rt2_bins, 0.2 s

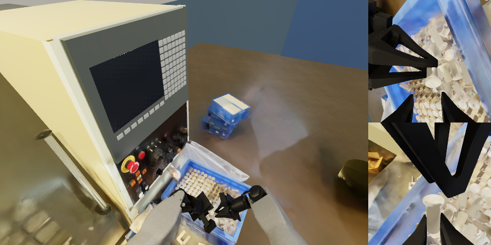R 512 -69 190, -9 79 -61, 100 5 -8, 14. L 519 -32 228, 20 -58 -79, -39 69 -61, 31. Base. Camera 155 61 1049, 76 1 -65, -1 -100 -3

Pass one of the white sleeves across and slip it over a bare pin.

0 128 128 128 128 128 128 232 127 127 124 129 129 128 166 128 128 128
